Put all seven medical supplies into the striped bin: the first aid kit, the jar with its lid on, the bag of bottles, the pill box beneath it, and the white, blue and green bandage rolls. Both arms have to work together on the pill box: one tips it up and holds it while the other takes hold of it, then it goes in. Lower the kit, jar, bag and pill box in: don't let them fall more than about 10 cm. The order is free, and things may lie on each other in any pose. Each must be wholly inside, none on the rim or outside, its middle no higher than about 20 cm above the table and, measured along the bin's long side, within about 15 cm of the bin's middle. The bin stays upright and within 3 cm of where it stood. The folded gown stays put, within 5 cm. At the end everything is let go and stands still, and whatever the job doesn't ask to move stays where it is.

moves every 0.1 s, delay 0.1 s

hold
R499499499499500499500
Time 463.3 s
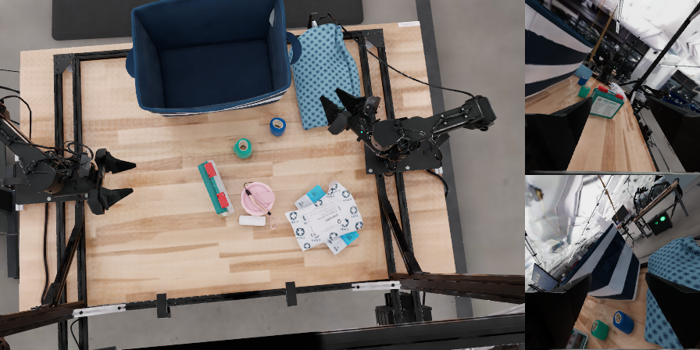C580 R542822362432506573557567547080 L420822307599500511509448415080

R498496499499499498500
R496495498498498497500
R495495497498498496500
R494493496497498495500
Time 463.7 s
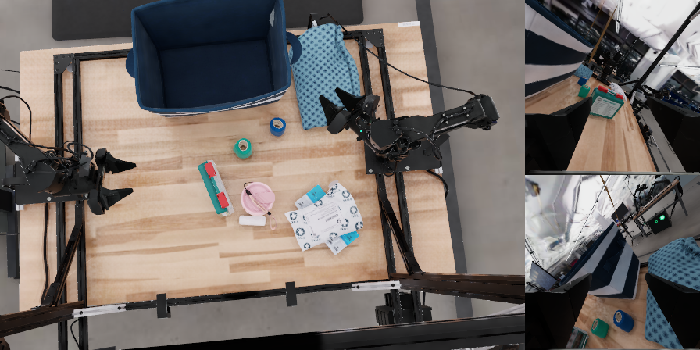C580 R541821362431509572559566547080 L420822307599500511509448415080

R492493495496499495500
R490493495494499494500
R488494494493499493500
R486495493493499491500
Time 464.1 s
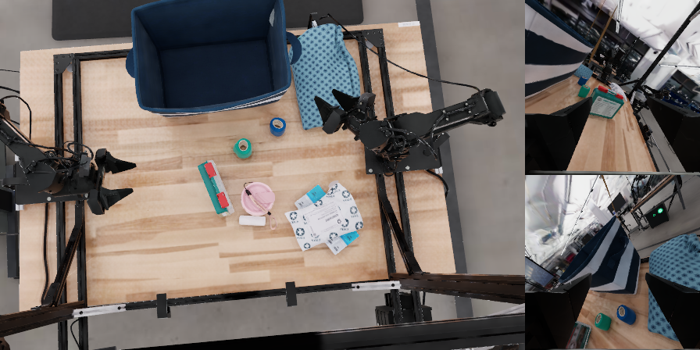C580 R538818360431519570563564544080 L420822307599500511509448415080

R483497491493499490500
R482498491492501490500
R480501491491502489500
R479504491490504489500
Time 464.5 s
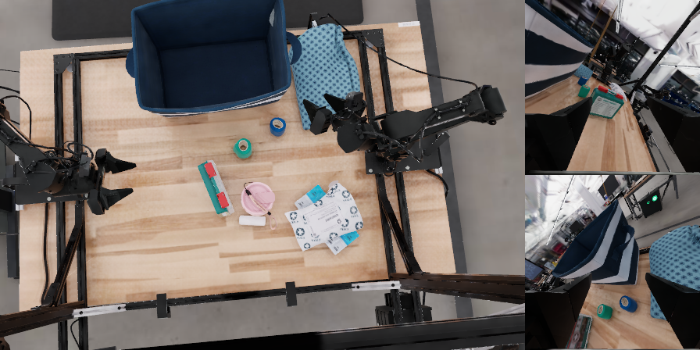C580 R531817356435536567572559537080 L420822307599500511509448415080

R478508491489505488500
R478510490489506488500
R478513490490508487500
R478516490490509487500
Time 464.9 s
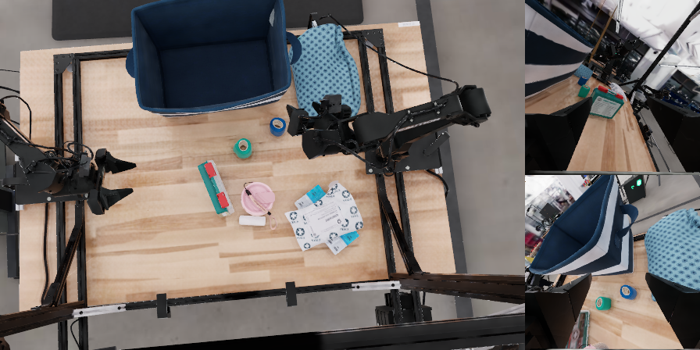C580 R522821353449556565584549523080 L420822307599500511509448415080

R480519492490511487500
R481522492491512487500
R483524492492513488500
R485525492493513488500
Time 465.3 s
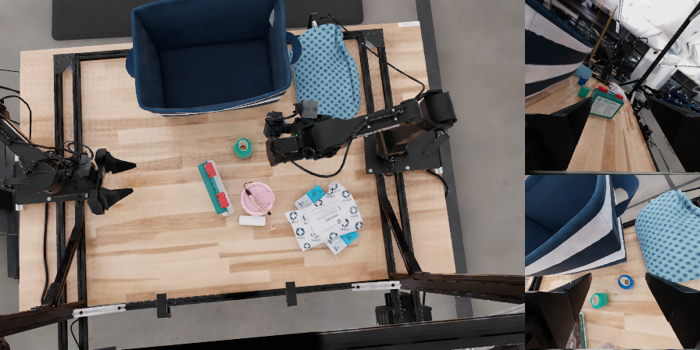C580 R514829350471572563594535504080 L420822307599500511509448415080

R487526493494513488500
R488526494495514489500
R491527495496514489500
R493526496497514489500
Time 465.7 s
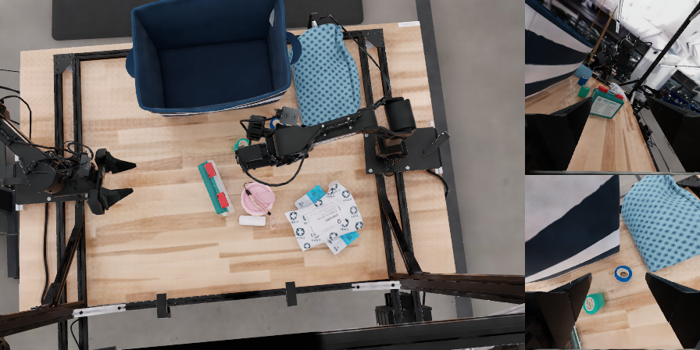C580 R509840347495579561597519483080 L420822307599500511509448415080

R495524496498513490500
R497522497499512491500
R498519497499510493500
R499516497499508494500
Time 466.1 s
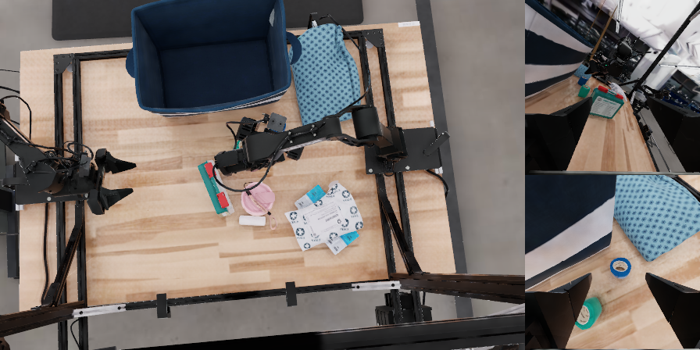C580 R507850346515580558594506466080 L420822307599500511509448415080

R500513498500507495500
R500510499501505496500
R500506499500503498500
R500502500
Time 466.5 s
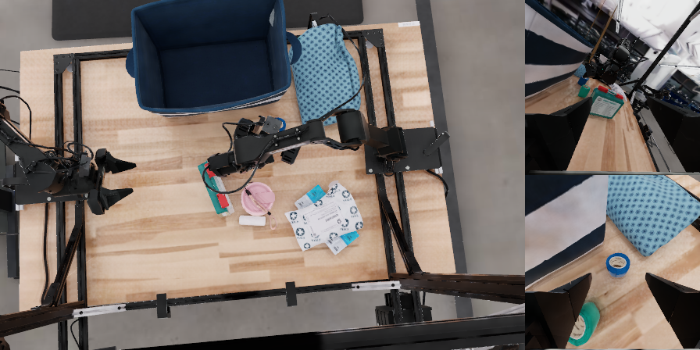C580 R507855346525579556591500458080 L420822307599500511509448415080

hold
hold
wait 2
R501505503500500500494
R502510507500500500494
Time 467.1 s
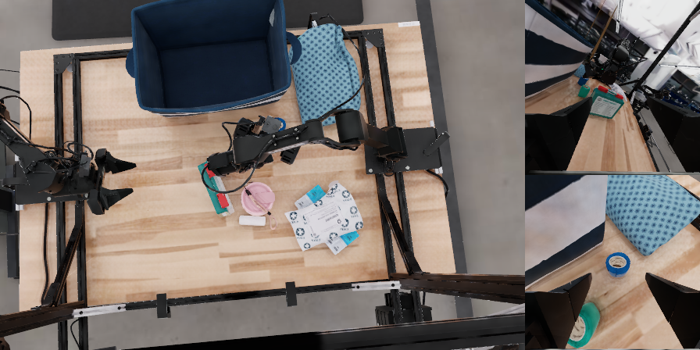C580 R507855346526579556591500458079 L420822307599500511509448415080

R504512509
R503512509
R503511508
R503510508
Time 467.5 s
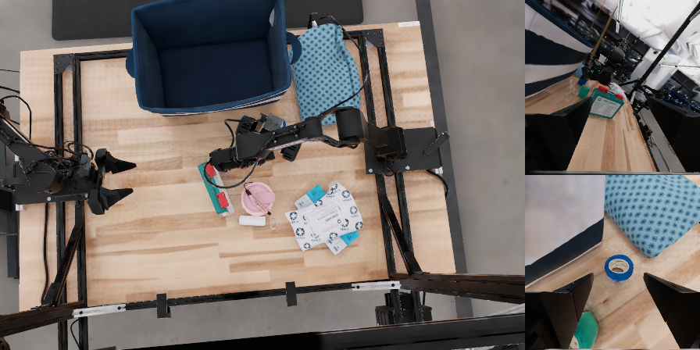C580 R509860349526579555591500458075 L420822307599500511509448415080

R503510507
R503510507
R503509506
R503507506
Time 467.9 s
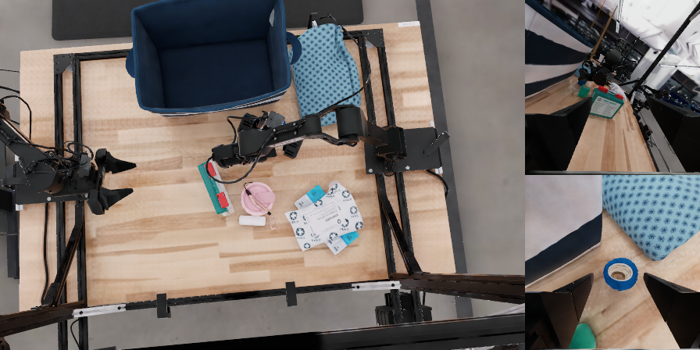C580 R510864352526579555591500458075 L420822307599500511509448415080

R502505504
R501504504
R501504504
R502504503
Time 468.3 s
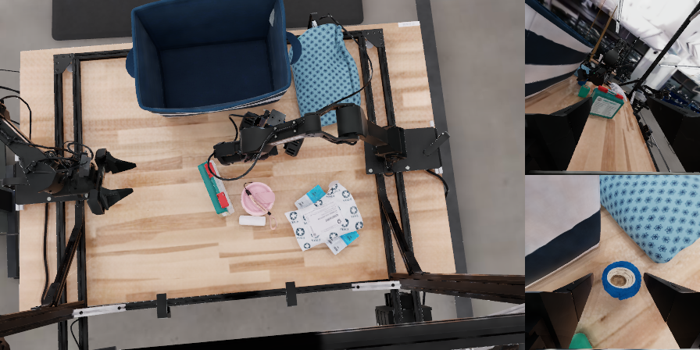C580 R511866353526579555591500458075 L420822307599500511509448415080

R501502501500501500460
R500501501500501500460
R500500500501500500460
R501500500501500500460
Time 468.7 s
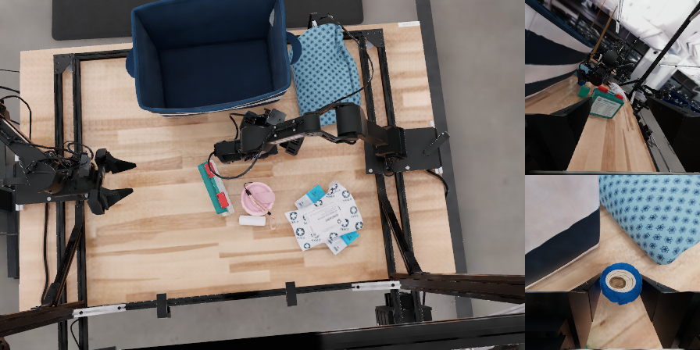C580 R511867354526579555590500457048 L420822307599500511509448415080

R500500500500500500460
R500500500500500500460
R499494499
R499488498
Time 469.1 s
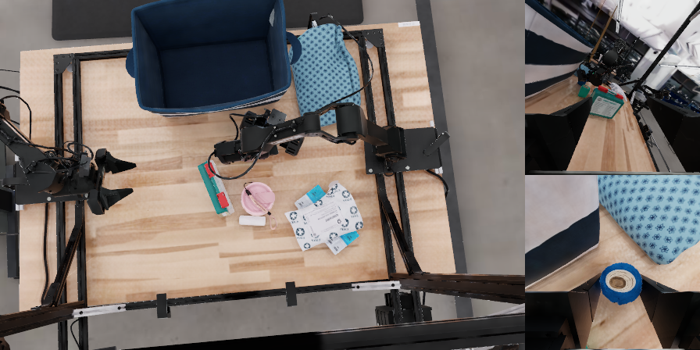C580 R511867354526579556590500457047 L420822307599500511509448415080

R499485497
R498485497
R498491497
R499496498
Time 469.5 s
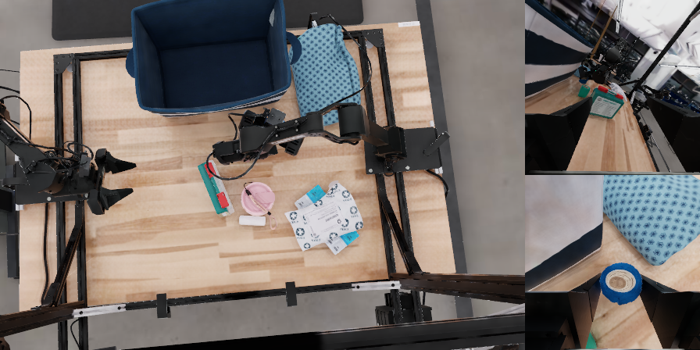C580 R510862353526579556590500457047 L420822307599500511509448415080

hold
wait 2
R492488491497498504490
R476458468490491514490
R465420442481483525490
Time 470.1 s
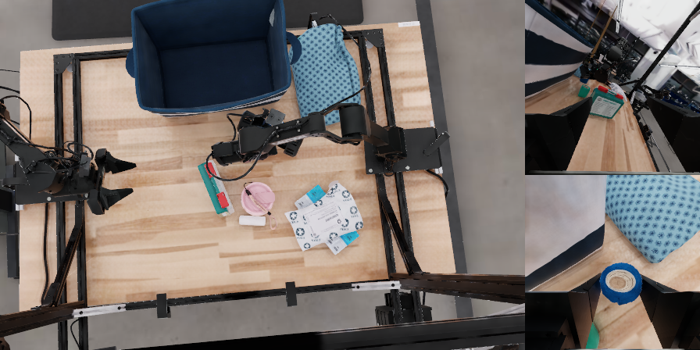C580 R508858350522581554591503459047 L420822307599500511509448415080

R472394426476477530490
R491394430478476528490
R503424453485482519490
R504467480494492508490
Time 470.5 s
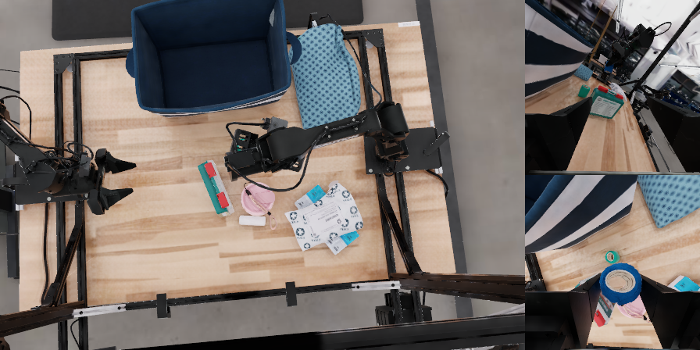C580 R499820324477593528594529482047 L420822307599500511509448415080

R501494497
hold
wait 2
R492493508500500503490
R472473529500502511490
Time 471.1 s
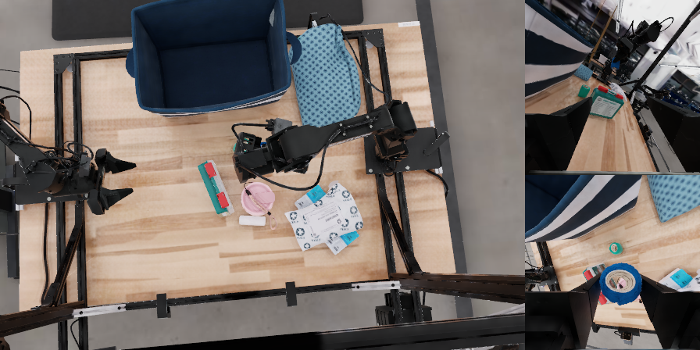C580 R499814321472593524593532484047 L420822307599500511509448415080

R453447560502505521490
R450426587507507528490
R464417599513509528490
R483424592515509523490
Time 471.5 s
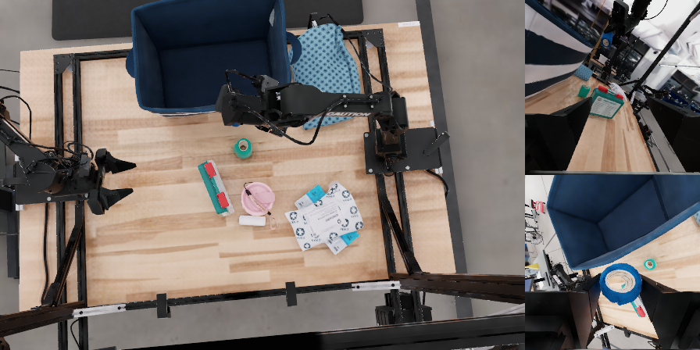C580 R482792347449580532579559481047 L420822307599500511509448415080

R497448562512507515490
R500478526505503506490
R499496504
hold
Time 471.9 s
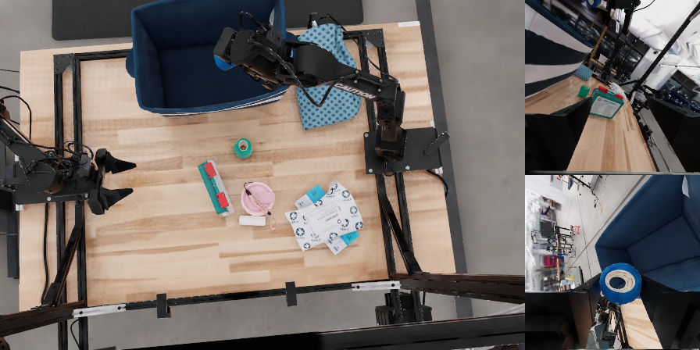C580 R480775369439565546566574484047 L420822307599500511509448415080

hold
hold
R497508504501501498490
R489533519502506491490
R483567538503512481490
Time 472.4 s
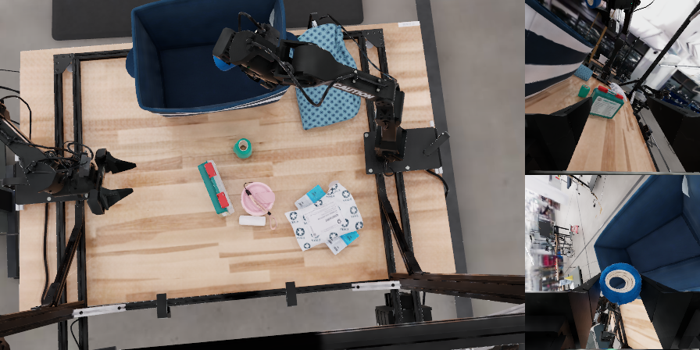C580 R479778370441566547567572483047 L420822307599500511509448415080

R483598552504516472490
R493616560505517467490
R507622561505517465490
R521619556505515465490
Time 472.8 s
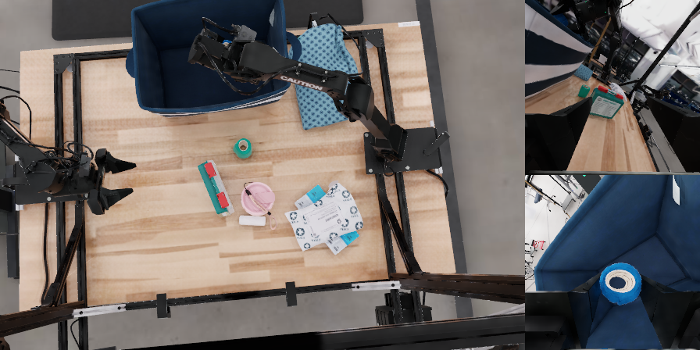C580 R475818391481578559585543471047 L420822307599500511509448415080

R529604545504512468490
R530580533503508475490
R521548519502505485490
R509519507501502494490
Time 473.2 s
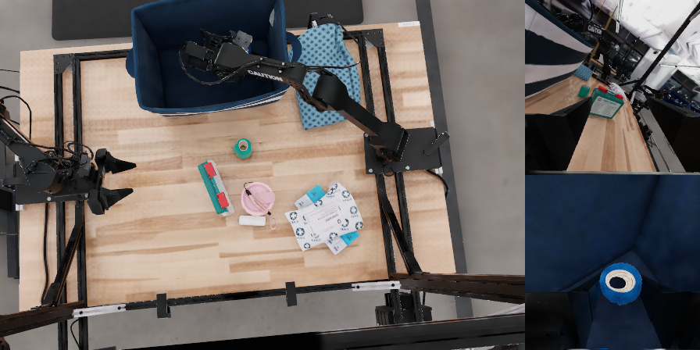C580 R487856407521575563591509459047 L420822307599500511509448415080

R501503501
hold
hold
hold
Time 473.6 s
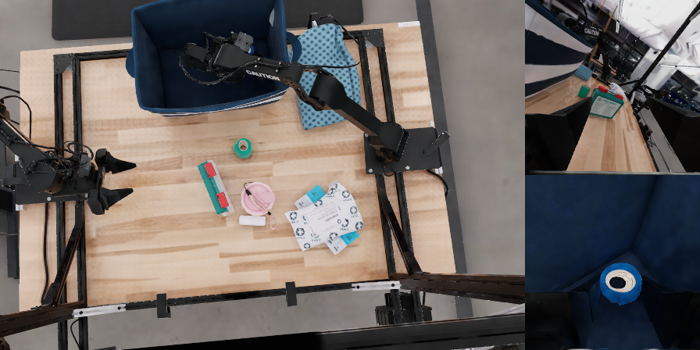C580 R488859408524574563591506458047 L420822307599500511509448415080

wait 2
R500499501500500500520
R499499500500500500520
R500500500500500500517
hold
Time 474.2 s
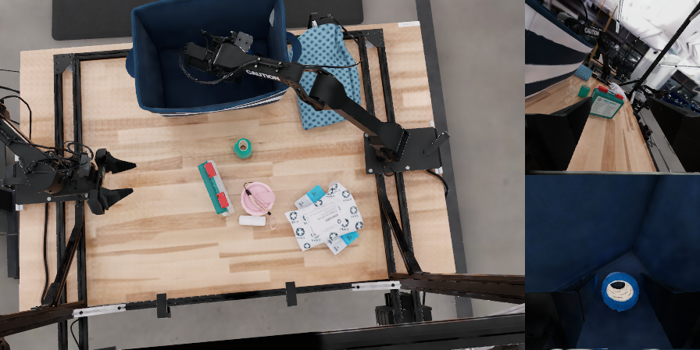C580 R488858408524574563591507458065 L420822307599500511509448415080

hold
hold
hold
R499496496
R497491492
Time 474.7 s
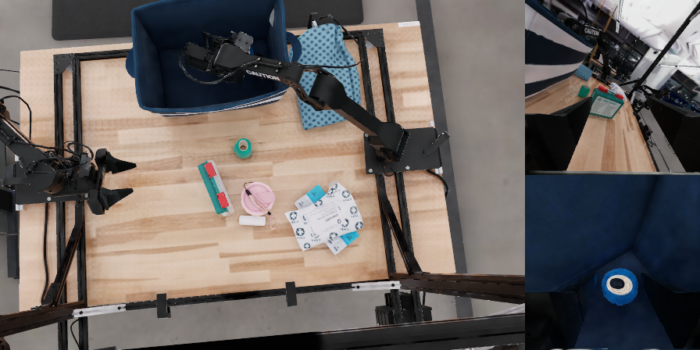C580 R488858408524574563591507458066 L420822307599500511509448415080

R496489490
R497491491
R499495496
hold
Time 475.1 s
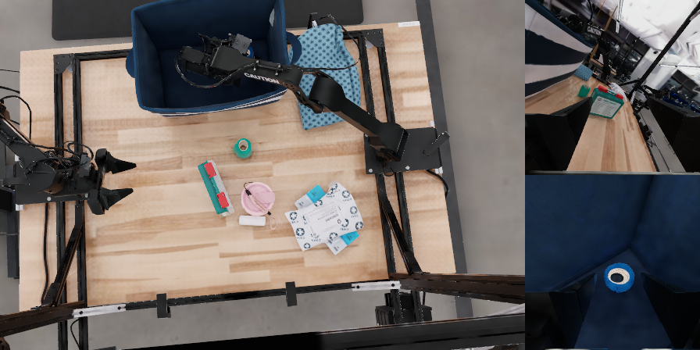C580 R486854405524574563591507458066 L420822307599500511509448415080

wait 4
R500496499499499500500
R497485496499496501500
R494469491499491502500
R492454486499486503500
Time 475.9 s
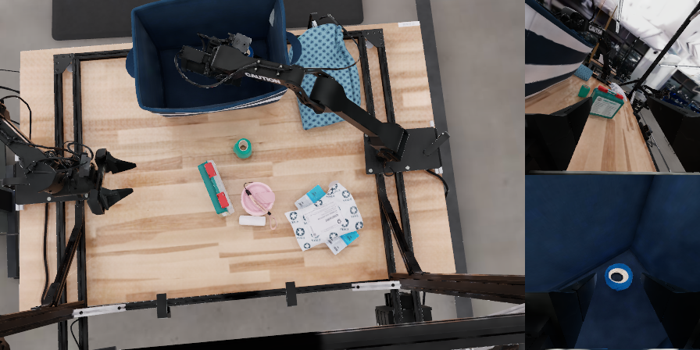C580 R486851404521574563592507461066 L420822307599500511509448415080

R492442480498482504500
R495431476499479505500
R499423471500476505500
R506418467501474505500
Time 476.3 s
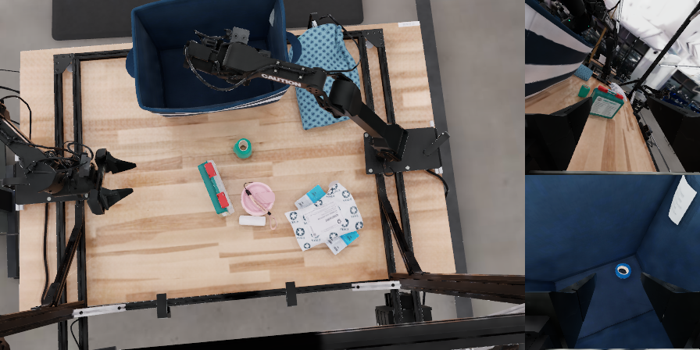C580 R483826395500576565598512486066 L420822307599500511509448415080

R514415464503472506500
R522415463506471507500
R530418462508471506500
R535424462510471506500
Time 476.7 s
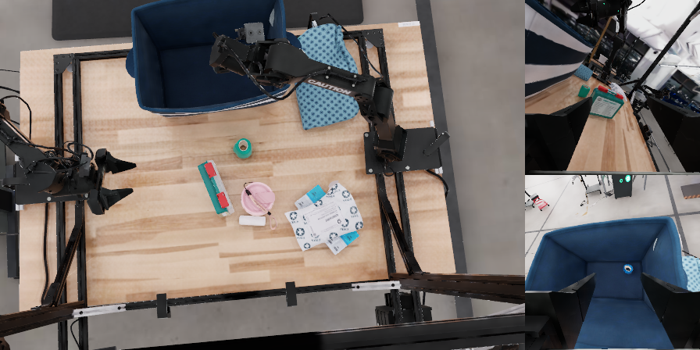C580 R488792381469571563595520525066 L420822307599500511509448415080

R541430464511473507500
R544439468512475507500
R544448472512478507500
R541458476511481506500
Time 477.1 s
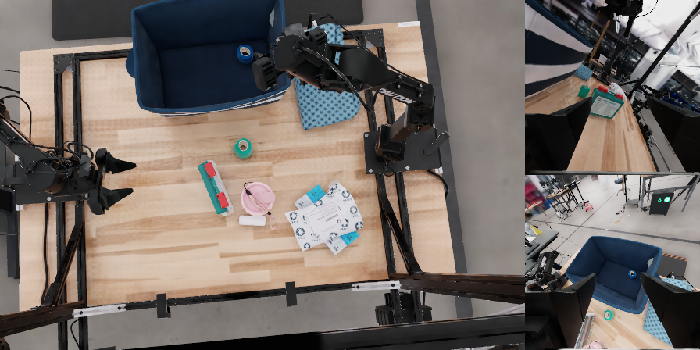C580 R504764367440558556577522560066 L420822307599500511509448415080

R535468481510485505500
R528476486508490504500
R517487492505494502500
R507495497502497501500
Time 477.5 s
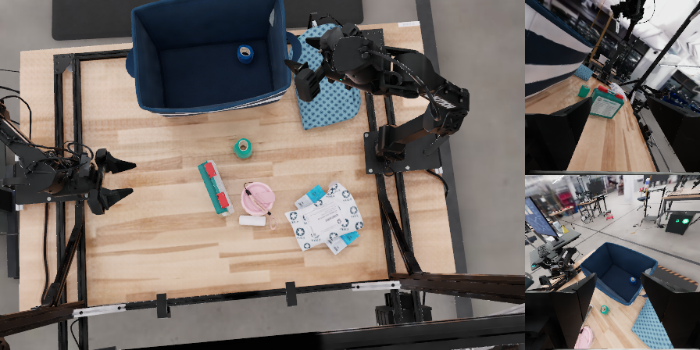C580 R517752360427547550563518575066 L420822307599500511509448415080

hold
hold
hold
hold
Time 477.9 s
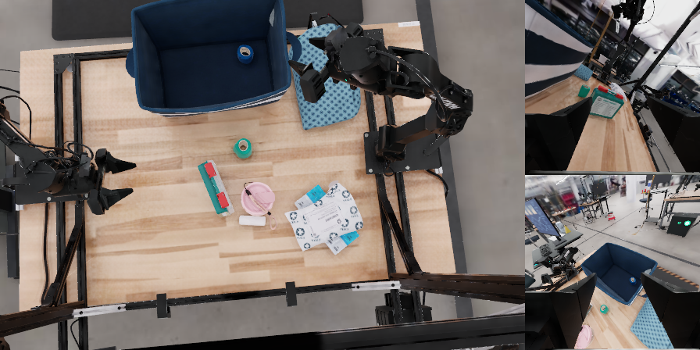C580 R518752359426546549562518577066 L420822307599500511509448415080

L500499500
L500497500502500501500
L501494500504500502500
L502491500506500504500
L503487499508500505500
L504485498511500506500
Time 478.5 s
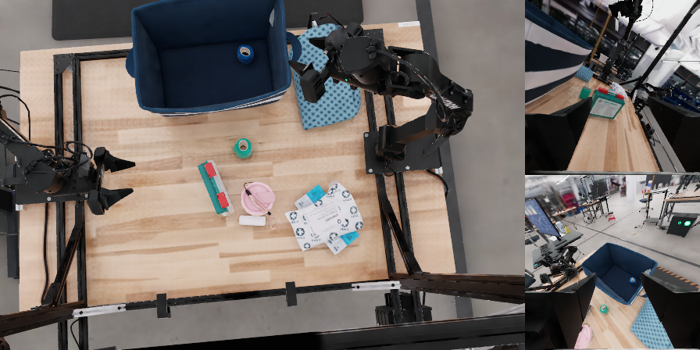C580 R518752359426546549562518577066 L420819307599503511511453412080

L505482498512500507500
L507481496513501509500
L509480494514501510500
L512479493515501510500
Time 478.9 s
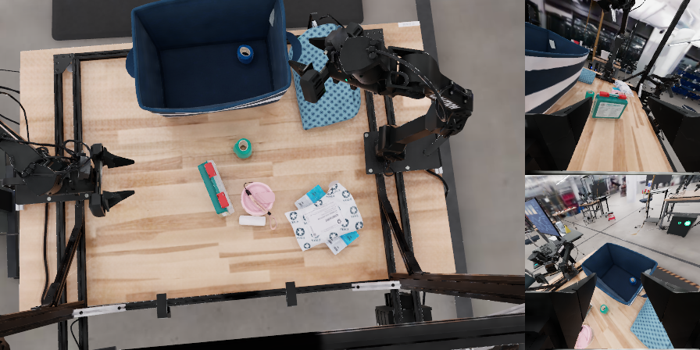C580 R518752359426546549562518577066 L423812305599512511514470406080

L515480492516501511500
L519480490517502512500
L522482488518502513500
L525484487518502514500
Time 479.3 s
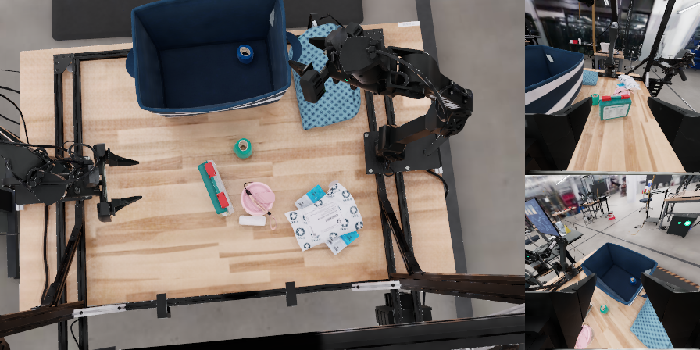C580 R518752359426546549562518577066 L429804302596525513515495401080

L528488485518503515500
L531491485518504516500
L534495484517504516500
L536499485517504516500
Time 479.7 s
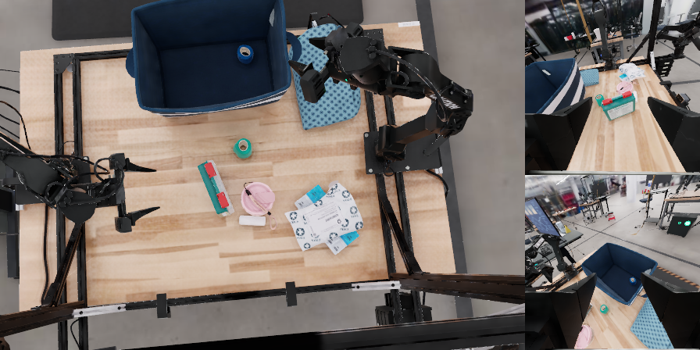C580 R518752359426546549562518577066 L441800296589542517508523403080

L537504484516505517500
L538510485516505518500
L539514487515505518500
L538519488514505517500
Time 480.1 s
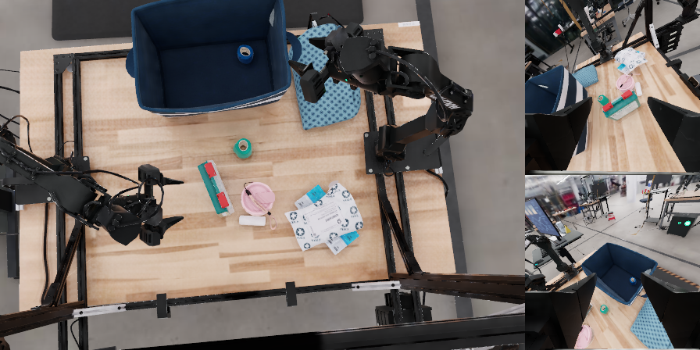C580 R518752359426546549562518577066 L456803290578558523493544410080

L537523490513506517500
L535527492512506517500
L533530493511505517500
L530531495510505517500
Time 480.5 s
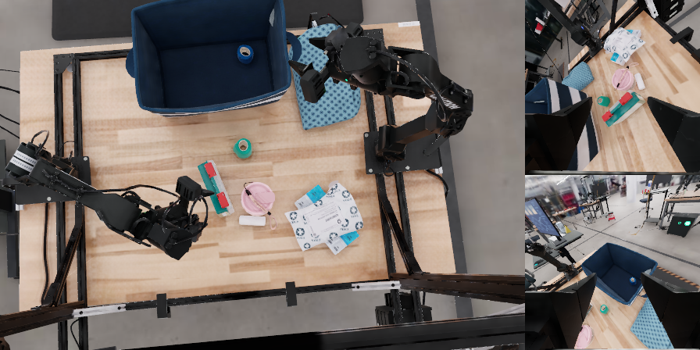C580 R518751359426546549562518577066 L470813286564571528474555421080

L527533497509505516500
L523534500508505515500
L520534500506505514500
L517532502505504513500
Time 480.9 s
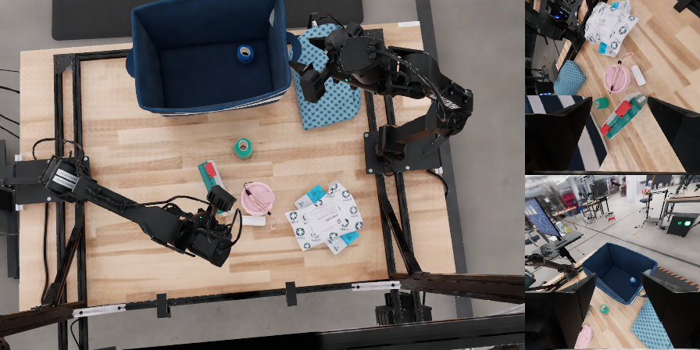C580 R518751359426546549562518577066 L480826285549580533456556430080

L514530502505504512500
L511528502504503510500
L508523502503503508500
L506518502502502507500
